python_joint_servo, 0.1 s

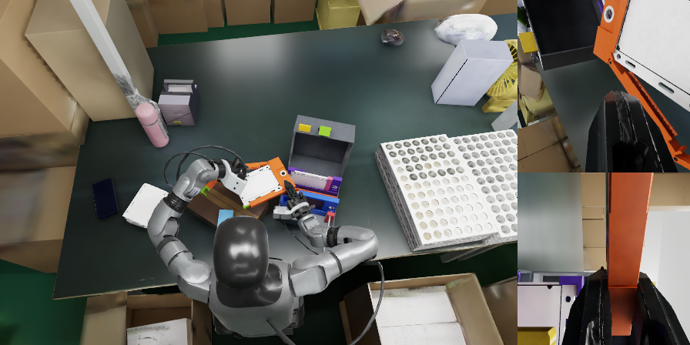R joints -50 -71 83 -31 -6 40 -44, 331 -123 168, 93 38 0, 0 0 100, 14. L joints -79 53 -42 2 1 -6 -62, 353 9 254, 37 -68 -63, -44 47 -77, 0. Camera -131 -30 1120, 47 0 -88, -5 -100 -2
right.servo_j([-0.870, -1.236, 1.454, -0.540, -0.111, 0.690, -0.769])
right.gripper.move(0.014)
left.servo_j([-1.381, 0.918, -0.731, 0.035, 0.026, -0.109, -1.087])
left.gripper.move(0.000)

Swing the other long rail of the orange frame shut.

right.gripper.move(0.000)
left.servo_j([-1.420, 0.865, -0.743, 0.267, 0.069, -0.273, -1.108])
